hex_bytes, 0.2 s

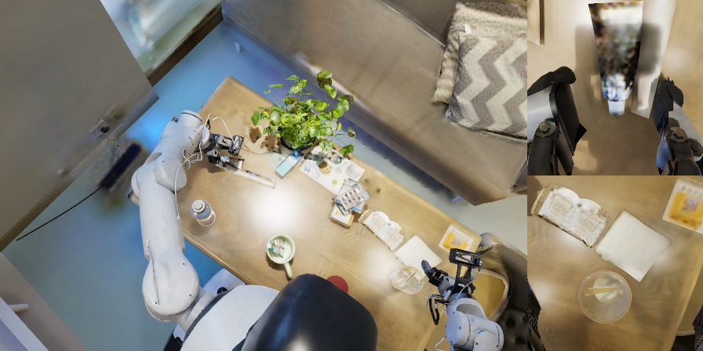R 523 1098 23, 16 75 65, 97 0 -24, 119. L -152 1338 437, 43 90 -12, -26 -1 -97, 56. Camera 1377, 0 97 26, 100 0 0

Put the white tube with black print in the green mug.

8008008008008008000007D680A84080080080088F
